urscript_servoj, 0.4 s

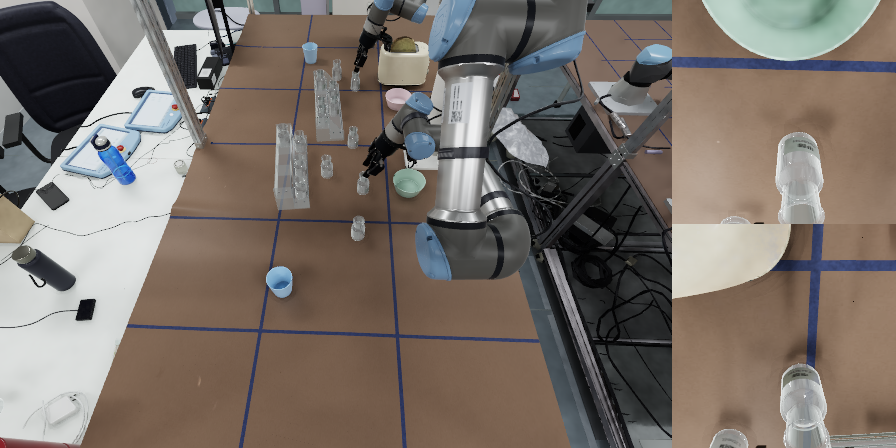R joints 22 -108 127 -62 85 -105, 321 -414 115, 35 -1 -94, 1 100 0, 58. L joints -7 -94 -128 -98 -67 94, 293 244 114, 46 -1 -89, 1 100 0, 54. Camera 367 1110 1000, 2 -58 -82, -100 -3 -1
servoj([0.3809, -1.8768, 2.2148, -1.0760, 1.4817, -1.8339]) # right
rq_move(87) # right
servoj([-0.1159, -1.6394, -2.2254, -1.7045, -1.1761, 1.6435]) # left
rq_move(97) # left

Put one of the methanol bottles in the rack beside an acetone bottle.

servoj([0.3612, -1.8460, 2.1354, -1.0287, 1.4672, -1.8206]) # right
rq_move(97) # right
servoj([-0.1393, -1.6370, -2.2976, -1.6360, -1.2379, 1.6578]) # left
rq_move(96) # left
